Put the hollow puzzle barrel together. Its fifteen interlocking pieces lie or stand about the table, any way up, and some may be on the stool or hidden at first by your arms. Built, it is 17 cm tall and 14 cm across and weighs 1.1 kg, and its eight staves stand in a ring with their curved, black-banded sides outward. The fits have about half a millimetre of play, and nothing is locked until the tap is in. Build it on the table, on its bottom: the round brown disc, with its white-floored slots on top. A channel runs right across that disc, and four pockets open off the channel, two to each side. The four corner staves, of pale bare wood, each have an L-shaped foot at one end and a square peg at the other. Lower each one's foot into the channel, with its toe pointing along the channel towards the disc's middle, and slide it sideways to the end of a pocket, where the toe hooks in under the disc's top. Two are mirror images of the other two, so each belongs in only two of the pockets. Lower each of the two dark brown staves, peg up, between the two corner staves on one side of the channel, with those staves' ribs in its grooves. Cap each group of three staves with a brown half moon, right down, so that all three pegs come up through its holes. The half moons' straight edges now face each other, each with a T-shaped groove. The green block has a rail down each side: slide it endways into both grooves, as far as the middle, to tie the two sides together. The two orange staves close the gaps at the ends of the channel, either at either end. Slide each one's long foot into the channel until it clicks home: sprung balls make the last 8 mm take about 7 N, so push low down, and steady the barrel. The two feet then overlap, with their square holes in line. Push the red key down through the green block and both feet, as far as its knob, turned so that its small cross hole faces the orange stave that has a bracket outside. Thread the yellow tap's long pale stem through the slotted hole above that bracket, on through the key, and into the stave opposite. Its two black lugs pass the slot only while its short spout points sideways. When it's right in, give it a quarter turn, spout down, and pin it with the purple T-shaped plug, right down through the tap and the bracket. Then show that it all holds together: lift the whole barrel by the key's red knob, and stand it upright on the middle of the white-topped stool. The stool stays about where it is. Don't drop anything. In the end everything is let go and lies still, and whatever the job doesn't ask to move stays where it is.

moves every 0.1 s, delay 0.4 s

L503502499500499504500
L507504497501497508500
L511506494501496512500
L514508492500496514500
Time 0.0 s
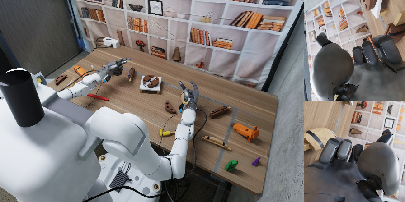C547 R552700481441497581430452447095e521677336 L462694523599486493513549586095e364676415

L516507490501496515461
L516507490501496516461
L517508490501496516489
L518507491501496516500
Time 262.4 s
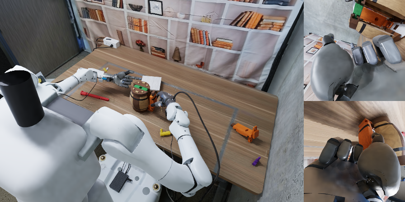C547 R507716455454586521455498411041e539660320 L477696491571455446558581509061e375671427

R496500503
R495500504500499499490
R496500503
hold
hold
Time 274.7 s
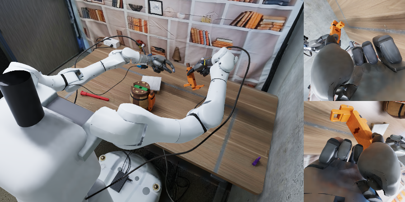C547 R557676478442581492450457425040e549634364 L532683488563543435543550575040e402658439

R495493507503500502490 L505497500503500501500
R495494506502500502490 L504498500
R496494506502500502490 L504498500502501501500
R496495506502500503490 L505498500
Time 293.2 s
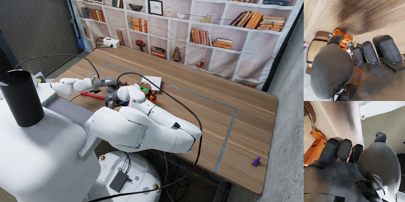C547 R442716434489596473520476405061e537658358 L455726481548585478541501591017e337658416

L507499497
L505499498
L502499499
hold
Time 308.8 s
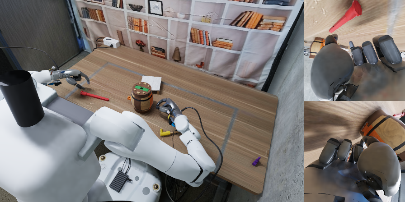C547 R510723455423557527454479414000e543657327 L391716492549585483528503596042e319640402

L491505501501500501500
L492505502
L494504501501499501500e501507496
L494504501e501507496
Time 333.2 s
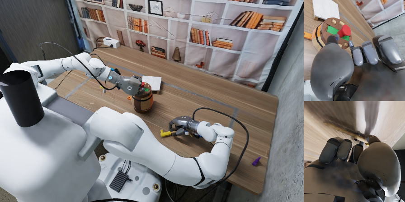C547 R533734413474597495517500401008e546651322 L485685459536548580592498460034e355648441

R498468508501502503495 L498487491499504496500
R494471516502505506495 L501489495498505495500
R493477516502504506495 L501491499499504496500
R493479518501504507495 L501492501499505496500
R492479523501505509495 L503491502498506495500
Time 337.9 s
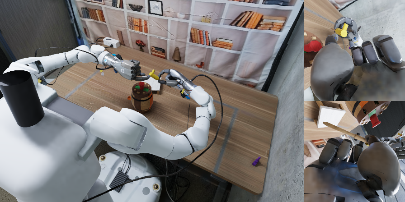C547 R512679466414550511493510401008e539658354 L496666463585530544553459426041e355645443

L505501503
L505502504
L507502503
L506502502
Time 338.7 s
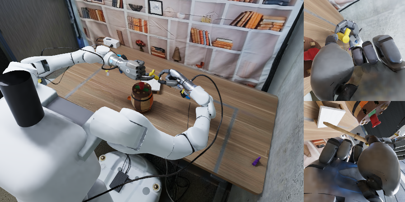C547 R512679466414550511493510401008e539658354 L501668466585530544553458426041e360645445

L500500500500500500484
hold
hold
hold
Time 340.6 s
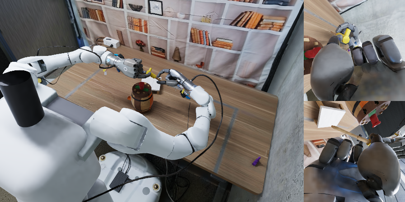C547 R512679466414550511493510401028e540657353 L496666469583530547556453431018e355643444

R470482494493495497500 L466503513492490499490
R467487493493495496500 L467503513492490500490
R463492492492495495500 L468504512493490500490
R462495492492496494500 L470503512493490500490
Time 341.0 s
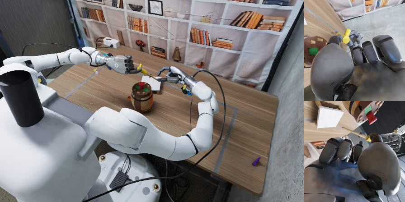C547 R510672465415552504496502400028e543654349 L481665476576533555563445446018e342638437

R463497492493497493520 L472505510492490500490
R462501492495497492520 L473504510493490500490
R462503492495497493509 L473505509493490501490
R463505493496498493500 L475505508492490501490
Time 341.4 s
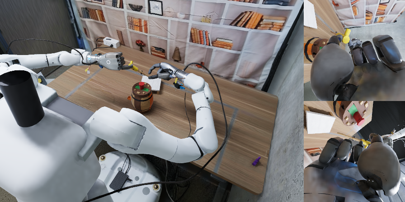C547 R497668462418557493502490401028e547650345 L469665482568539562569438462018e333631431

R463506493498500492500 L477505507492490501490
R463506492499500492500 L477507505492490501490
R463508491500500493500 L476511505491490501490
R463510492501500493500 L476511505490489501490
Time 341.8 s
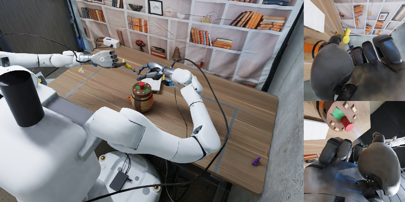C547 R484670460424564487503483402047e548648344 L460665486560544567573435477018e328625427

R462511492502500493500 L478511504490490501490e488516476
R463514491503501494500 L480511503491490501490e489529474
R464517491503502496500 L482504505491489500490
R465520491503502496500 L484500506492490500490
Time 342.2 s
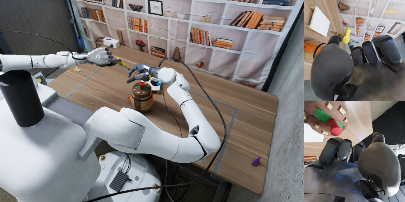C547 R470673457433573488499482402047e548649344 L450665490549552570574433498018e323625419

R467523491503502497500 L485502505492491500490e496523480
R468524491504503498500 L485504504491490500490e497525480
R471526491504503498500 L487499505492490499490
R471528490503502499500 L486499506491489500490
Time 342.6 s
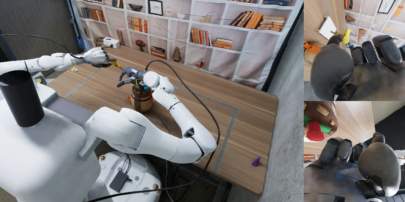C547 R457680455439579494494488401047e545653345 L443668493538562569574435517018e320632410

R473530491503503499500 L484505505489488501490
R482520493 L490503503493492501490
R490509494 L490502503493492501490
L487504505490488501490e501508494
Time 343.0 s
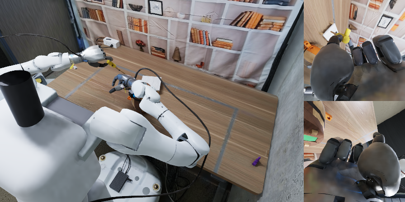C547 R446689454442582503489495401047e540659344 L436670495527571565571440537018e319637405

L485505506488486501490e501509495
L487503505488487500490
L488503505488487501490
L489504506488487501490
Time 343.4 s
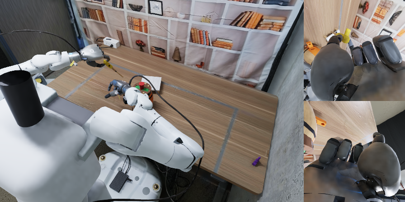C547 R442694452443582504487496401047e537663343 L432672497518579559566446552018e319638403

L495501503493493501490
L496501502494494501490
L494503502492493501490
L495502503492493501490
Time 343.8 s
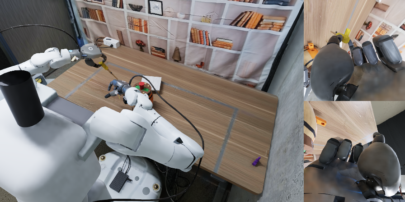C547 R442694452443582505487496401047e537663343 L424676499504590543552461576018e319640403

L498500502496496500490
L498500502497496500490e503504504
L496503501494495500490
L496502502493494500490
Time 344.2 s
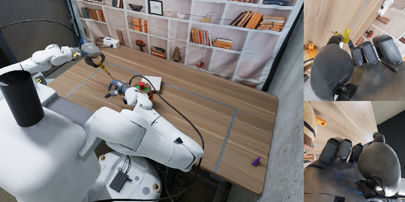C547 R442694452443582505487496401047e537663343 L422677500499594533545471584018e320640405

L495501504494494501490
L498500503497496501490
L500499502e503505502
Le502507499
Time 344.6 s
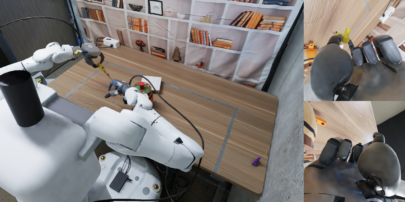C547 R442694452443582505487496401047e537663343 L420678500497597526539478589018e321640408

hold
hold
hold
hold
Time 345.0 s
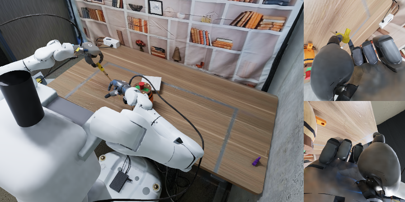C547 R442694452443582505487496401047e537663343 L419679501495597523536481591018e322640410

L496504501493495500490
L491507503487490501490
L488505508487488501490
L489503509487488501490e511501519
L489504508486488501490e513504519
L492503509486488499490
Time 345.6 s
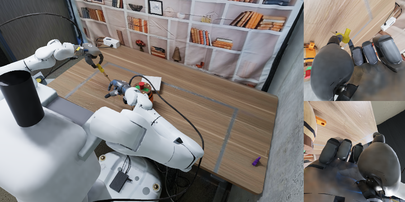C547 R442694452443582505487496401047e537663343 L418681500493599512530491595018e324640412

L492503509486489499490
L491504509486489500490
L491504509486488500490e515501519
L492505508486489499490e515501519
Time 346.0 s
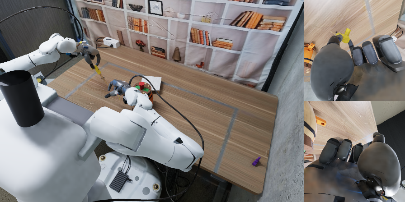C547 R442694452443582505487496401047e537663343 L413684501492599492515509598018e327640418

L495506506485489498490
L494506506485489498490
L497507506485489498490
L498508505484489497490e513491518
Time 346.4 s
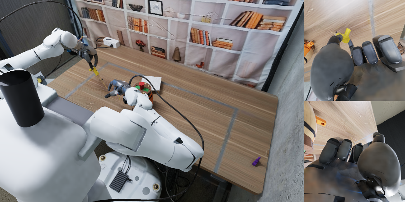C547 R442694452443582505487496401047e537663343 L409688503496594467498533594018e333639426

L500509503484490497490e511489517
L495508506485490498490
L498509503484490497490
L502511501484489496490
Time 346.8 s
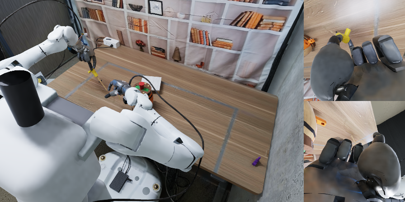C547 R442694452443582505487496401047e537663343 L408692502505583445487555582018e338640433

L505512499484490495490e513494513
L506513498484490494490e512492513
L503514500485490496490
L506514499485490495490
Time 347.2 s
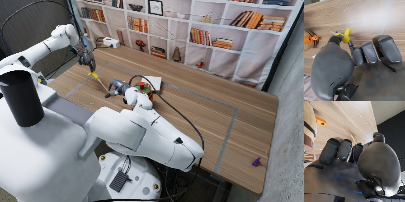C547 R442694452443582505487496401047e537663343 L406696503517569430478572566018e343638438

L512516494484491494490
L513517493484491493490e517501510
L517518491484491492490e517500510
L515521492485492494490
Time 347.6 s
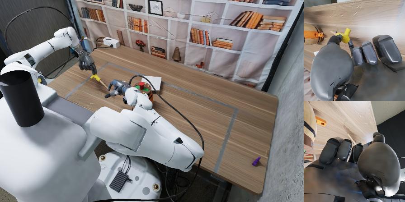C547 R442694452443582505487496401047e537663343 L409702501532550419478587545018e349638443

L520522490485492492490
L523520488486492491490
L514514491491495495490
L511512492493497496490e510500504
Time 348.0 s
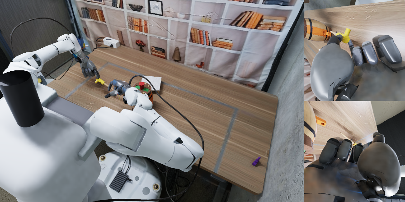C547 R442694452443582505487496401047e537663343 L415708498545529416483596524018e355640445

L513510493493497495490e510499504
L508513494494497498490
L508508496496497498490
L508505496498499498490
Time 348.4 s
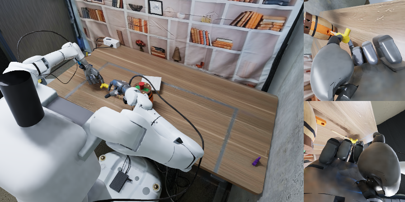C547 R442694452443582505487496401047e537663343 L424714493555508417495600506018e363645447

L507505496
L507504496499499499490
L507503496e500497502
L507503496e500495503
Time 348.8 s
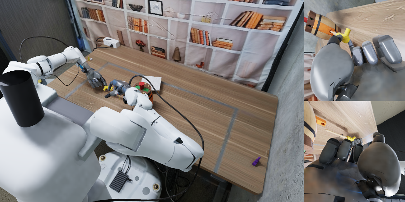C547 R442694452443582505487496401047e537663343 L427718491558502418497600500018e367645448

L502505497499501502490
L501502499
hold
hold
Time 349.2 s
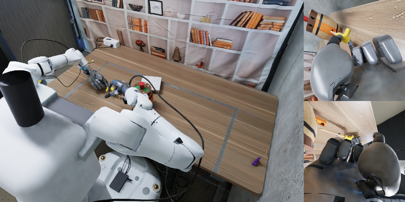C547 R442694452443582505487496401047e537663343 L430719490559499419499600499018e367646447

hold
hold
L502500500
L504500500
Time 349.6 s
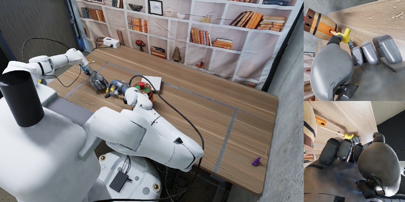C547 R442694452443582505487496401047e537663343 L431720489558500419498600498018e368645448

L504500500501501500490
L504501500
L504500500
L504500499
L504500498e496494502
L504500498e496493502
L500502498
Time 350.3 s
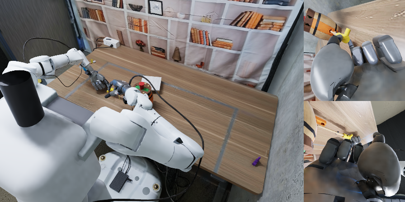C547 R442694452443582505487496401047e537663343 L432720489557500418498600499018e369645448

L502500499
L504500498
L505500498
L504500498
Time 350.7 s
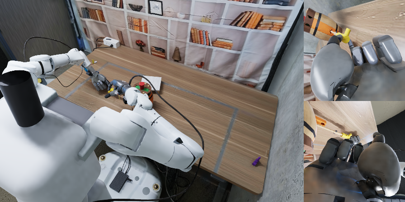C547 R442694452443582505487496401047e537663343 L434720488557500418498600499018e368644449

L502500498
hold
hold
hold
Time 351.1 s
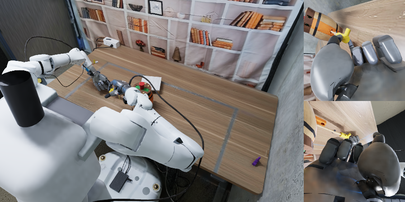C547 R442694452443582505487496401047e537663343 L437720488557501418498600499018e368644449

hold
hold
hold
hold
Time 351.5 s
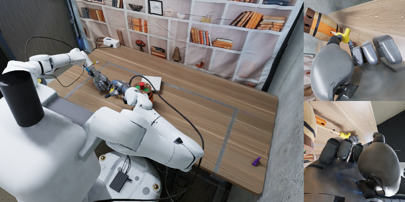C547 R442694452443582505487496401047e537663343 L437720487557500418498600499018e368644449

L507500497
L513500494
L515500492
L509500495
L507500496
L508500496
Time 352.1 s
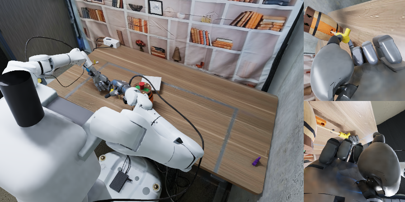C547 R442694452443582505487496401047e537663343 L438720487558501418497600499018e367644449

L509500495
L509500496
L509500496e498497501
L509499495500500500490e497496501
